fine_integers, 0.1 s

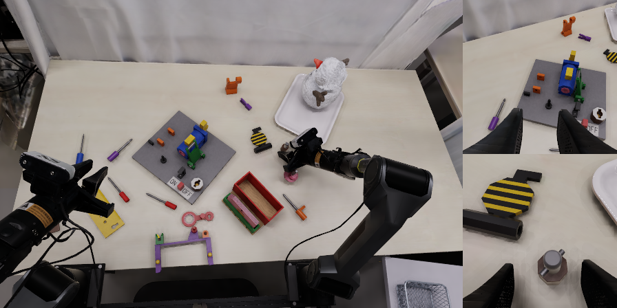R 395 -283 25, 53 48 -70, 64 -77 -4, 51. L 204 206 307, 78 -32 -54, -40 -92 -4, 26. Camera -3 0 859, 41 -11 -91, -2 -99 11
39485,-28277,2546,-25019,-8871,-10206,5130,20421,20577,30728,25612,-5641,14111,2630

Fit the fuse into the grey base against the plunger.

40457,-27884,2134,-25119,-9225,-10358,4993,20419,20578,30730,25588,-5647,14122,2672
